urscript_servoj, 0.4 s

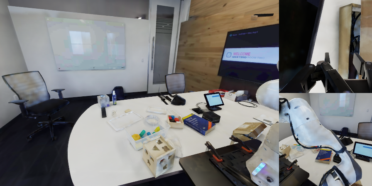R joints -61 55 -20 -96 59 121 -47, 210 -548 96, 46 29 -84, 83 19 52, 45. Camera -149 619 671, 90 -28 -35, -29 -96 2
servoj([-1.0732, 0.9659, -0.3486, -1.6818, 1.0298, 2.1067, -0.8165])
rq_move(123)

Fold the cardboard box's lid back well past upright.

servoj([-1.0664, 1.0425, -0.3002, -1.6464, 1.0620, 2.1681, -0.8268])
rq_move(122)
